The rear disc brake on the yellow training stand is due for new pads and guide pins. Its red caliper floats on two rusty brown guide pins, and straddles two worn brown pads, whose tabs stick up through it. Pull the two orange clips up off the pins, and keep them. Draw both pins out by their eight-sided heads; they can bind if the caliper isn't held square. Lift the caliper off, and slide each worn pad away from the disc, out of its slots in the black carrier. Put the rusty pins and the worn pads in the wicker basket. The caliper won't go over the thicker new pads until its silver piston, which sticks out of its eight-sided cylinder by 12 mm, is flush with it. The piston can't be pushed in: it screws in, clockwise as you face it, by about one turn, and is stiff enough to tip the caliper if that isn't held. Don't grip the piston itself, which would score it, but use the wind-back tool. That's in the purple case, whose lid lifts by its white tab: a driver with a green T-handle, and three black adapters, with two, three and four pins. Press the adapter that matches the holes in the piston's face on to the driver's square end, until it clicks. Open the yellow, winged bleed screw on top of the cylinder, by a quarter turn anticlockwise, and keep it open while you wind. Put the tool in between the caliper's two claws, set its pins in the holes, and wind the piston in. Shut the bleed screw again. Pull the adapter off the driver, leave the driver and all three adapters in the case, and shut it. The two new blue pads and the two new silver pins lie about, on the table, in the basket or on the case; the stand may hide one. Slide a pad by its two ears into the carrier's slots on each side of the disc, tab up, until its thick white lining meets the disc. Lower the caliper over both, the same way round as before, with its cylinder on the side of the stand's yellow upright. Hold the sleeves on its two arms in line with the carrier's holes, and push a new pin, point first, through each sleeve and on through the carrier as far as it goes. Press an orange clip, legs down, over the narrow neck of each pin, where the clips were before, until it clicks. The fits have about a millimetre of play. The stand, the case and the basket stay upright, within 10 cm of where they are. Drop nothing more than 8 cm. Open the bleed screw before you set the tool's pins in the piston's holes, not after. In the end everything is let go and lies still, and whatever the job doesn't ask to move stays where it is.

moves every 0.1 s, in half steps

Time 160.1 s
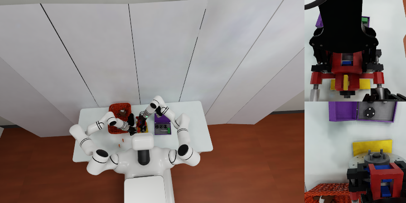C560 R470815375463593495514500401054e542753350 L462822358539592507514502401017e383746327

L508498498
L508498498
L508498498
L508498498
L508498498
L508498498
L508498498
L508498498
L508498498
L508498498
L508498498
R500500500500500500514 L508498498499498497514
R500500500500500500509 L508498498499498497512
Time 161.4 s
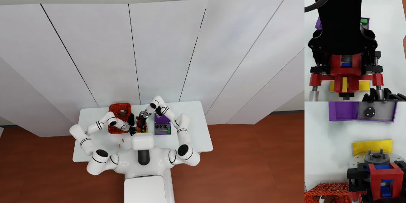C560 R469815375462592495514501401057e542753350 L463822358540591507514501401024e383746327

R500500500500500500507 L503500499501500498508
R509506496 L497502505
R508506498 L495502504
R506504499 L496500502
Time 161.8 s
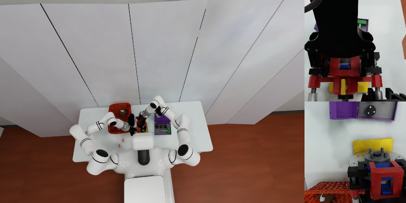C560 R469814375462592495514501401060e542753350 L463822357541591507514501401028e383746327

R503502499
R503502499
hold
R506488501 L493484500
R512472503 L487468499
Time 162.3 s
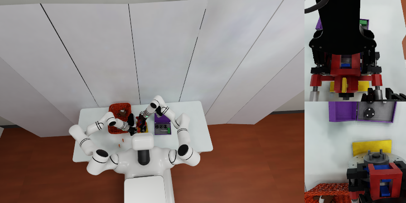C560 R471814375463593495514500401060e543752350 L462820358541591507514501401028e382744327

R517464503503498499500 L482454498498500503500
R521466504504494498500 L482448498499500506500
R543470503511478493500 L488432509498500518493
R561472505520464491500 L492424514495502527493
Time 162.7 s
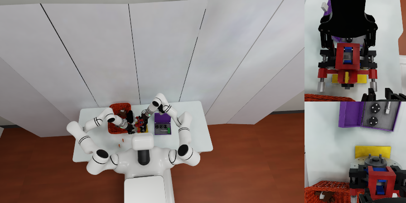C560 R477807375466594496526505404060e546749352 L458809358532595505516499401024e385735332

R589480508526448485460 L513430548497504536495
R611488515530434478460 L524448571495504542500
R611512533532426475460 L535468569497506536500
R604536545530424474477 L535482554498506527500
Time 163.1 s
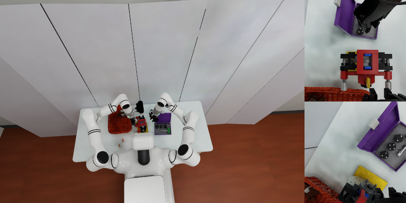C560 R498808379481598503572516433013e556744352 L461800371507600501515500401021e407723346

R596550554530424474489 L520504529498504515500
R591552559530424474500 L514518508499502506500
R577536547525432475500 L504516498
R567522537519440477500 L504506498
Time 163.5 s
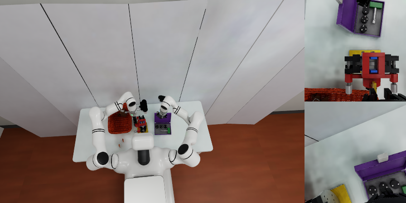C560 R513817388494599515597509478004e563744350 L463802373502600500514500401021e415723348

R540508523513456482500
R523502512508474486500
R506498506504486493500
R501498503
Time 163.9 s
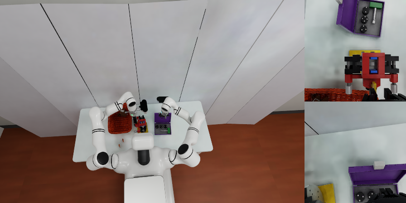C560 R519818391500598520600500501004e565743349 L463802373502600500514500401021e415723348

hold
hold
L500514500
L500528500
L498538499500500500500
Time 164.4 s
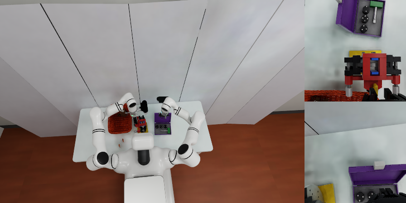C560 R519818391500598521600500501004e565743349 L463805374502600501514501401021e415725348

L498540499
L498536499
L499530497
L499518497500500500479
